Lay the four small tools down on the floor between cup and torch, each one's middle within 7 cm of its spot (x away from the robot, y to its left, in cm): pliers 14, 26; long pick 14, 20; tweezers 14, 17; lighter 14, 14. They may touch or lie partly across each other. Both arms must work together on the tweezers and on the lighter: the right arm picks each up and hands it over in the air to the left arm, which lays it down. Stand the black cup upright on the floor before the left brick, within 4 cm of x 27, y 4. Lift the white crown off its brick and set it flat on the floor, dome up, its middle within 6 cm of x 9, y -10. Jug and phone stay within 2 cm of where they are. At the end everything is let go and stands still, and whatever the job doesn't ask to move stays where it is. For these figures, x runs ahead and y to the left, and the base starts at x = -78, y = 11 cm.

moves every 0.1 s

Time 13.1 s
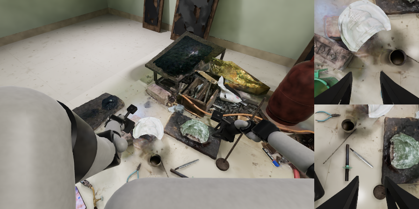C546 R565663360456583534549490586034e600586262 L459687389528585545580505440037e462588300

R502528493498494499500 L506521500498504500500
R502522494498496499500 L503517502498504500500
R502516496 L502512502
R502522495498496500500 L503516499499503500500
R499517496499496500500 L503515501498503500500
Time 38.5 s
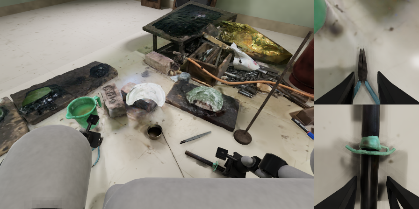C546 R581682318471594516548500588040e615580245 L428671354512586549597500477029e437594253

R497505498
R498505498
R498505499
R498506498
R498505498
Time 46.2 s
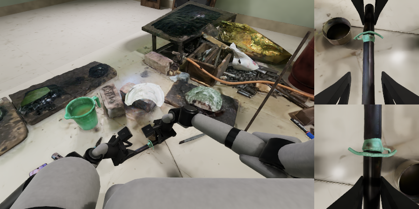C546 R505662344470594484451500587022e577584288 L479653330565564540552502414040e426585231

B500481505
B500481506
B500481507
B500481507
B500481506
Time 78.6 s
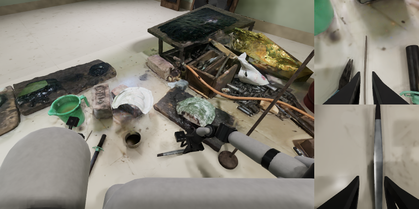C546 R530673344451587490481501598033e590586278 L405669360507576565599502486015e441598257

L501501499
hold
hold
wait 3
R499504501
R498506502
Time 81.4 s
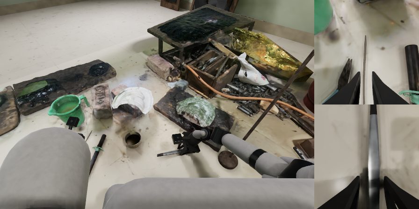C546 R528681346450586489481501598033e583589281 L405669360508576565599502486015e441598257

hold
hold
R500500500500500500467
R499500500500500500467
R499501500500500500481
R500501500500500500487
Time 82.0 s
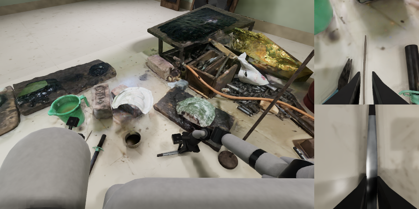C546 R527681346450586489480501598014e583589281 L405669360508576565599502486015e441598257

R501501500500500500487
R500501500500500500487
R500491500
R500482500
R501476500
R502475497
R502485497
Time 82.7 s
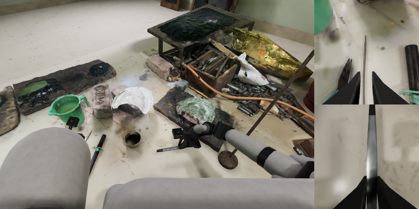C546 R527670348449585491481499598014e588586279 L405669360508576565599502486015e441598257

R503497498
R501503497
R501504496
R500504496
R500504496
R501503497
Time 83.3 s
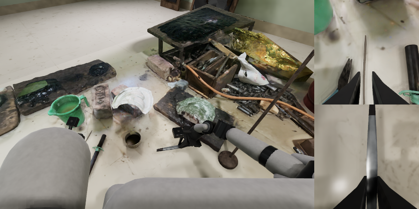C546 R527669347449586491481499598014e589586279 L405669360508576565599502486015e441598257

R501503498
R501502499
R501502499
hold
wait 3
R494499499500498500490 L508499496500504500519
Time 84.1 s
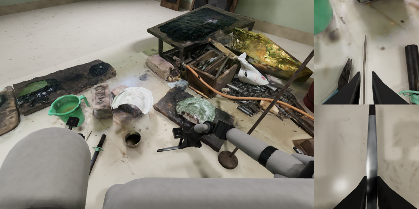C546 R527670347449586490481500598014e589586279 L405668360508576565599502485019e441598256

R488498498500497500490 L516497492501507499519
R482496498501496500490 L526496486501511499511
R477494499501495500490 L531496482501513498500
R479494500501495500490 L528496483501511499500
R476492501502494500490 L528495484501511499500
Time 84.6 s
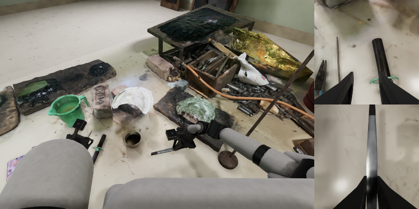C546 R519669344450585485474501597014e586586281 L418665354522574564595500468033e440599245

R475492500502494499490 L530494484502513499500
R472492499501494500490 L529494484502513499500
R472492499501494500490 L529494483502512499500
R471491500502494500490 L531493483502513498500
R474493499501494500490 L530494484502513498500
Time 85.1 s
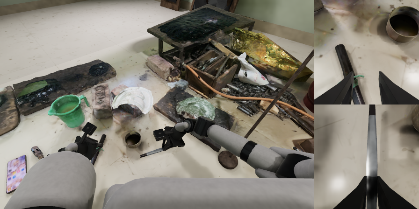C546 R506665342452585480464501593014e581587284 L434660346538571560585499447033e439598235

R474493498501494500490 L529494484501512499500
R474493499502494500490 L531493483502513499500
R473493499501494500490 L531492484502513499500
R477494500501495500490 L529494483501512499500
R479494500502495500490 L531493484502513498500
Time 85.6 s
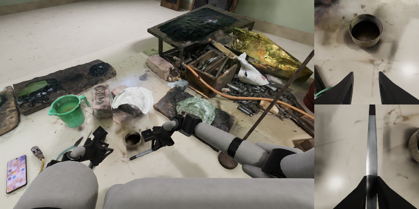C546 R495662340453585476456501590014e574587287 L447657339550569553573500431033e437595228

R481495500501495500490 L530493484502513498500
R486496500501496500490 L527495485501511499500
R491497502 L523495488501510499500
R494498502 L519497490501508499500
R495499501 L516499491501507499500
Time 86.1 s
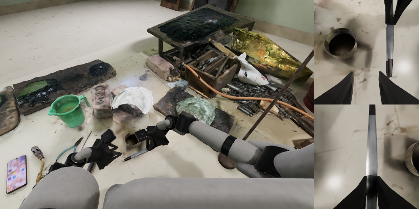C546 R489661339454585474452501588014e571587289 L460652333561566544558500419033e435593224

R496499501501498499490 L515499492501506499500
R497499502 L510500495500504500500
R497499503 L509500496500503500500
R498499503 L508501496500503500500
R499500502 L508501495500503500500
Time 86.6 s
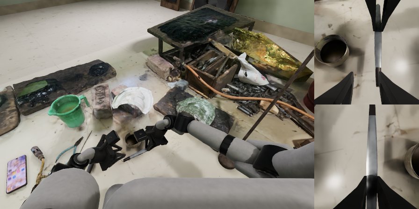C546 R488660339455585474451501587014e570586290 L464651331564565541554500416033e435592224

R499500502 L508501495501504500500
R500500502 L509500495501504500500e494497500
L506501496e494497501
L504502498
L501502501
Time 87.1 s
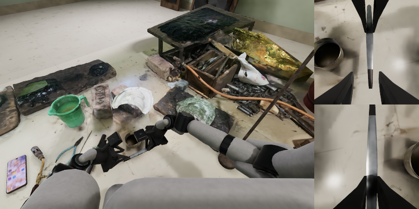C546 R488660340455586474451501587014e570586290 L466651329566565538550501413033e433591223

L501502501
hold
hold
hold
hold
L505506502
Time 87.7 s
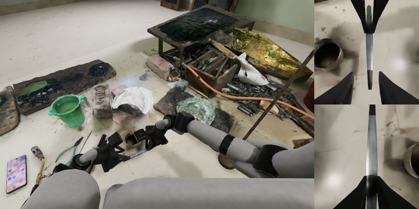C546 R488660340456586474451501587014e570586290 L467651329566565539550501413033e433591224

L510513504
L511515505
L505512507
L504509507502499501500
L503508506
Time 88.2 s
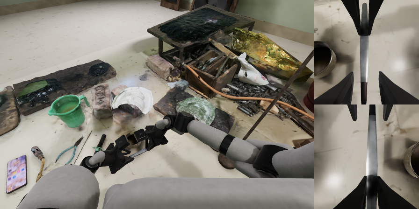C546 R488660340456586474451501587014e570586290 L472657330566564538549501413033e434593226

L503507504
L501504504
L500505504
L499506503e497500505
L500508503e497500505
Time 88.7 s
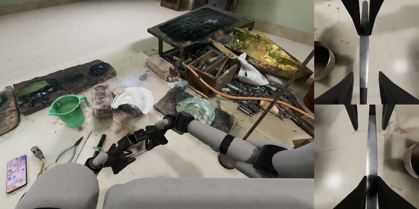C546 R488660340456586474451501587014e570586290 L474660331566564539550501413033e435594228

L499506503
L498503502500499500467
L499501502500499500467
L499501502500499500481
L499501501500500500491
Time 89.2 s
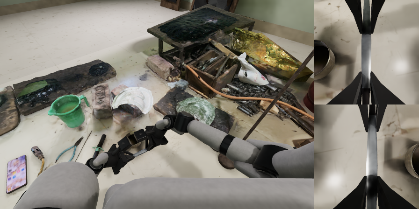C546 R488660339456586474450501587014e570586290 L474661331566564540551501414010e434593228

L500501501500500500491
L499501501500500500491
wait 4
R500501500500500500521
R500501500500500500521
R500501500500500500518
hold
hold
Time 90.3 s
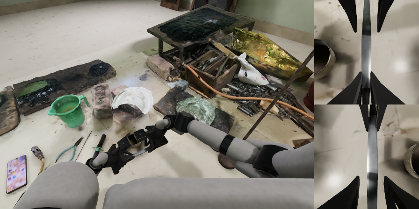C546 R488660339456586474451501587033e570586290 L473661331565564540551501414010e434594229

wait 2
R500491500
R500480500
R507473500500507500500
R515474498499514500500
R522489496499518500500 L492501500500497500491
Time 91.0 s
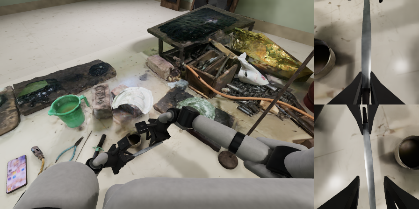C546 R491649341453586482462499592033e577585287 L473661331565564540551501414010e434594228

R524502494499519500500 L484501501500493500491
R523507493498519500507 L472501502500489500491
R521504496498518500507 L467503501499486500491
R514502499499513500500 L473503500499488500491
R513501498500512501500 L474503500499488499491
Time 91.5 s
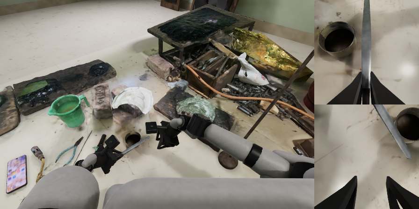C546 R500650339450586495489500599039e585588279 L460660333557565550565502424010e436594225

R515501497499514501500 L468504501499486499491e502500493
R516503498499513500500 L468502502500487500491e501500495
R515503498499513500500 L469503500500488500491
R515501497499515501500 L466504500500486499491
R514502497499513501500 L468504500499487500491
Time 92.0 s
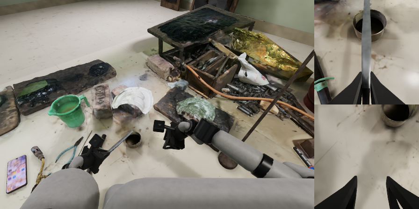C546 R508649339450586507513500599039e589590271 L444660335545564562580502440010e438594223

R515504496499513500500 L469504500499487500491
R516502497499515500500 L465503501500486499491
R514501497499513501500 L467503501500487499491
R514502497499513501500 L468502502500487500491
R516503497499515500500 L465500504500485500491
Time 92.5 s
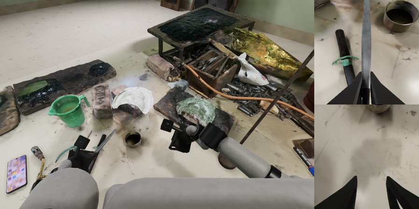C546 R516649339453586518536499593039e589593263 L428661335531565570591501458010e441596223

R514503496499513500500 L466499505500487500491
R512503495499512501500 L468501505501487500491
R514502497499513501500 L465503504501486500491e510509510
R513502497499512501500 L467504503500487500491
R507503496499508501500 L479516503500491500491
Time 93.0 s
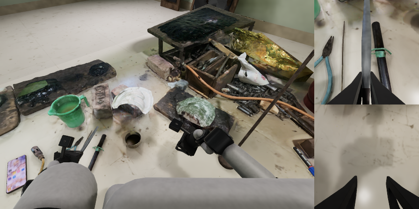C546 R523650338458587527554499584039e588597256 L412663337516565575598501479010e444599227

R503503497499505501500 L487525503500495501491
R502503499499504501500 L493527501500497500491
R502502500500504501500 L495519502
L496514503
R500501498e503499501 L499513503
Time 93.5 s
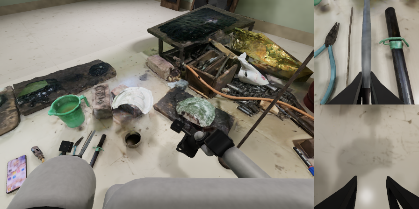C546 R524651338459586529558500581039e587598254 L409673337513565575599500483010e444600232

Re504498503 L500512502
L500510502
L500508502
R500502499 L500506501
R499502499 L500506501
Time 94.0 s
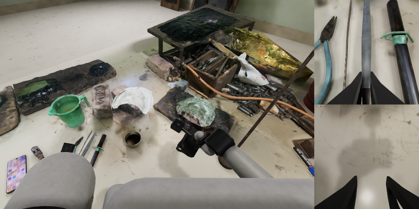C546 R524651338459586529559500581039e587598254 L408677337513565575599500483010e444601235

R499502499 L500507502
L501508501
L500505501500499501516
L501503501500499501516
L501502501500500500514
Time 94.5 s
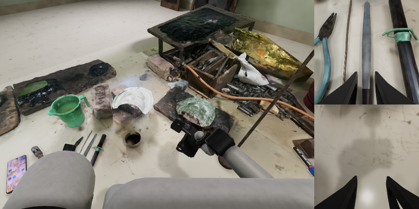C546 R524651338459586530559500581039e587598254 L408679337512565575599501484023e445601236

L501502501
L501501501
L501502500
L501502500
L501502500
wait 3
L500491500
L500481500
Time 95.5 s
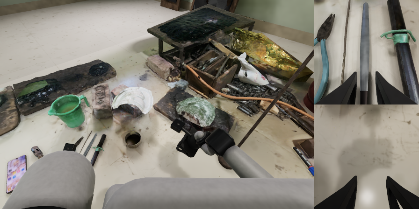C546 R524651338459586530559500581039e587598254 L409677338512565575599501483024e445601235

L504465501
L508457499499499500500
L521472503497500501500
L530490506495500501500
L535499507494500500500
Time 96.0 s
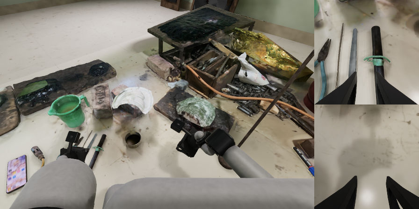C546 R524651338459586530559500581039e587598254 L419663341512568572599501483024e446600229

L519500503497499501500
L519499506498500501508
L526502508496499501508
L537500512496500500505
L520495512
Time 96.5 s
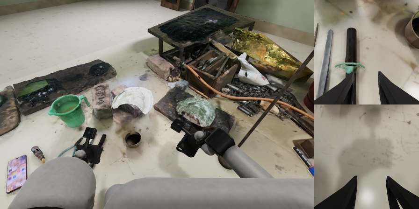C546 R524651338459586530559500581039e587598254 L433664344512573568598500482031e448602231

L517497509498500502500
L525500509496499502500
L537499513496500500500
L520496511
L517497510498499502500
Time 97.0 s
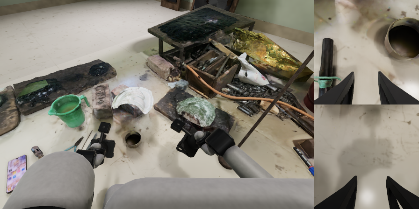C546 R524651338459586530559500581039e587598254 L445664348511577563598501483031e450604237

L525500510496499502500
L537498514496501500500
L519497511
L517497510498499501500
L525500509496499502500
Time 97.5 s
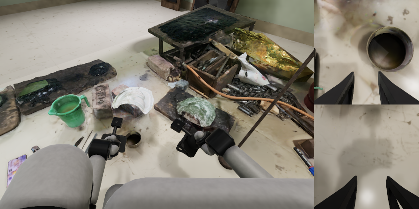C546 R524651338459586530559500581039e587598254 L458663353510581558598501482031e454605244

L537500513496500500500
L520499510
L515499509498499501500
L517501507497499502500
L522500507497500500500
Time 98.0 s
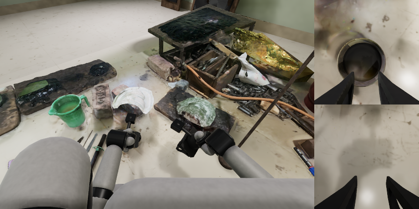C546 R524651338459586530559500581039e587598254 L471664357509584554598501482031e459606251

L516499507
L510500506498499501500
L507501503
L506500503
L505501502
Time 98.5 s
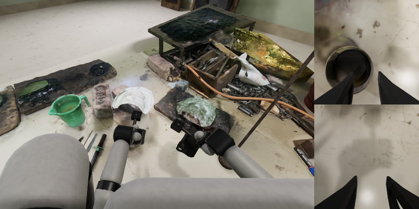C546 R524651338459586530559500581039e587598254 L476663359509585552598501482031e462606255

L507502501498500501500
L506501502
L505500504
L505500503
L502501500
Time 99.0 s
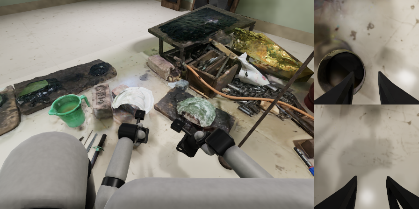C546 R524651338459586530559500581039e587598254 L480663360509586551598501482031e464606257

hold
L498501499
L498501499
L498501500
L499502500
hold
L496509501499499500500
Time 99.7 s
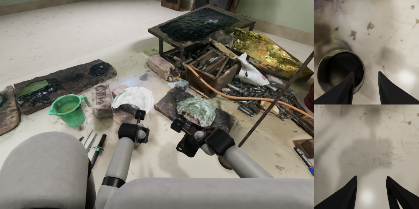C546 R524651338459586530559500581039e587598254 L480663360508586551598501482031e465606257

L494516503498499500500
L496524503
L497527504
L501524501
L501517500
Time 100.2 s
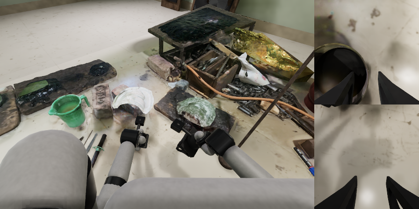C546 R524651338459586530559500581039e587598254 L478675360507587548598502483031e466606260

L501506502501501499468
L500501503501501499468
L500501502500500499483
L501501501500500499494
L500501501500500499494
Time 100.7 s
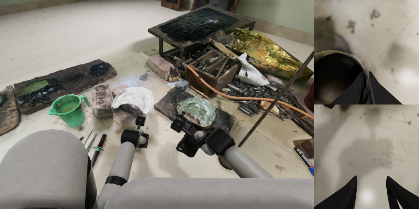C546 R524651338459586530559500581039e587598254 L478676361507587549598502482007e466606260

L500501501500500499494
L500494500
L500486500
L500476500
L501470500
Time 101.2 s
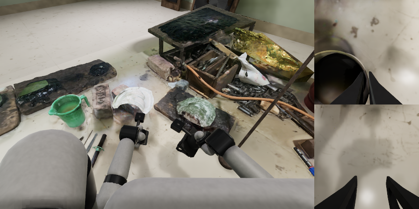C546 R524651338459586530559500581039e587598254 L478668361507587549598501483007e465606260

L502482499
L502496498
L501503497
L502503497
L502503497
L502503497
L501503498
